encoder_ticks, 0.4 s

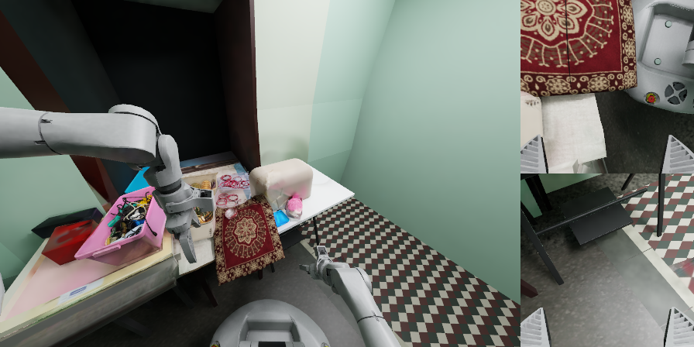R joints -67 0 0 -101 -1 -55 0, 429 -236 -200, 48 -2 -88, 0 -100 2, 119. L joints -77 74 127 -145 -54 78 -39, 335 259 185, 1 0 -100, -97 -25 -1, 118. Base. Camera 49 26 650, 83 2 -55, 1 -100 -2
1286,2047,2047,896,2039,1418,2043,119,1173,2886,3498,393,1432,2940,1603,118,0,0,2048

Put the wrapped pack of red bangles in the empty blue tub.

1286,2047,2047,896,2039,1418,2043,119,1173,2886,3498,393,1433,2940,1603,119,18,7,2027
